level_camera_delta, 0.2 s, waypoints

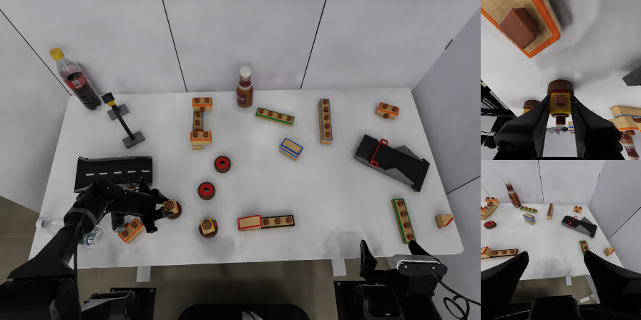R 324 670 110, 2 50 87, 100 -3 -1, 100. L -208 811 237, 47 87 14, -28 0 96, 31. Camera 852, 0 90 43, 100 0 0

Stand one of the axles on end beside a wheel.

R500500500 L500486501502500500489
